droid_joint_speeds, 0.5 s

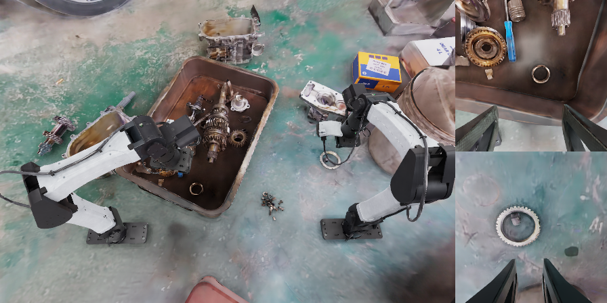R joints 4 89 69 -66 0 -81, 283 -380 122, 7 1 -100, 99 -8 6, 26. L joints -59 85 85 -81 -8 -47, 164 171 216, 21 -7 -98, -20 -98 3, 62. Camera -170 23 928, 47 0 -88, -2 -100 0

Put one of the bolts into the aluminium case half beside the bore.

[0.00, 0.04, 0.10, -0.11, 0.00, 0.00, 0.75, -0.46, 0.78, 0.61, 0.10, 0.11, -0.36, 0.57]
